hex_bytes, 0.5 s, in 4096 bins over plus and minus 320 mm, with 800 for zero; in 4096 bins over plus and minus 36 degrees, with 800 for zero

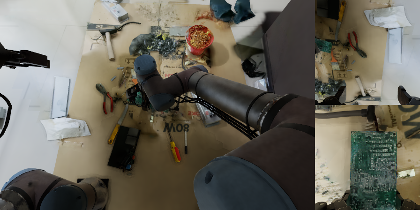R -43 738 331, 0 100 0, -28 0 -96, 72. L -354 359 277, -2 89 46, -100 -2 0, 88. Camera 779, 0 92 39, 100 0 0

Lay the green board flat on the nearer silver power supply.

78588B800800800800A44800800800800800800000
